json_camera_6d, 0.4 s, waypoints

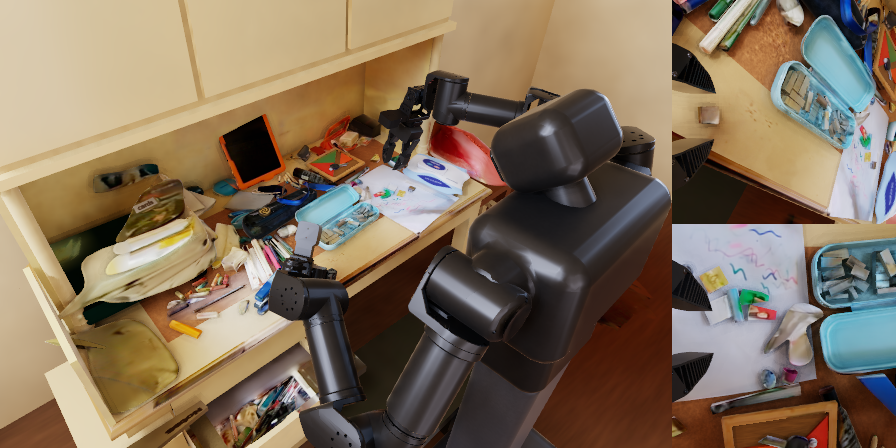R 172 -187 1486, -27 74 61, -61 -62 49, 35. L -35 118 1202, 26 0 97, 94 22 -25, 39. Camera 930, 0 -75 -66
{"right": {"position": [0.172, -0.187, 1.486], "rotation": [-0.743, 0.243, -0.623, -0.612, -0.624, 0.486], "gripper": 0.035}, "left": {"position": [-0.035, 0.118, 1.202], "rotation": [0.213, -0.976, -0.052, 0.943, 0.220, -0.251], "gripper": 0.039}}

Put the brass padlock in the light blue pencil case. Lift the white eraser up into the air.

{"right": {"position": [0.233, -0.145, 1.498], "rotation": [-0.461, 0.584, -0.668, -0.888, -0.307, 0.343], "gripper": 0.035}, "left": {"position": [-0.035, 0.118, 1.202], "rotation": [0.213, -0.976, -0.052, 0.943, 0.220, -0.251], "gripper": 0.039}}
